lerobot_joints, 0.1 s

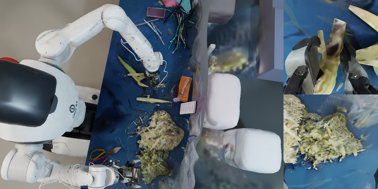R joints -90 -75 91 -127 -74 1 63, 455 -244 221, 82 12 -57, 14 -99 -1, 120. L joints -8 -45 44 -78 19 -29 -31, 433 329 65, 4 -11 -99, -93 -38 0, 24. Camera 428 -72 1315, -3 22 -98, 99 16 0
{"right_j1.pos": -90.3, "right_j2.pos": -74.9, "right_j3.pos": 91.2, "right_j4.pos": -127.4, "right_j5.pos": -74.0, "right_j6.pos": 1.5, "right_j7.pos": 62.5, "right_grip.pos": 100, "left_j1.pos": -8.4, "left_j2.pos": -44.8, "left_j3.pos": 43.9, "left_j4.pos": -77.7, "left_j5.pos": 18.6, "left_j6.pos": -29.0, "left_j7.pos": -31.3, "left_grip.pos": 20}

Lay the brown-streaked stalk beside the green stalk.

{"right_j1.pos": -90.3, "right_j2.pos": -74.9, "right_j3.pos": 91.2, "right_j4.pos": -127.4, "right_j5.pos": -74.0, "right_j6.pos": 1.5, "right_j7.pos": 62.5, "right_grip.pos": 100, "left_j1.pos": -4.7, "left_j2.pos": -46.9, "left_j3.pos": 44.0, "left_j4.pos": -74.2, "left_j5.pos": 19.8, "left_j6.pos": -28.2, "left_j7.pos": -28.7, "left_grip.pos": 0}
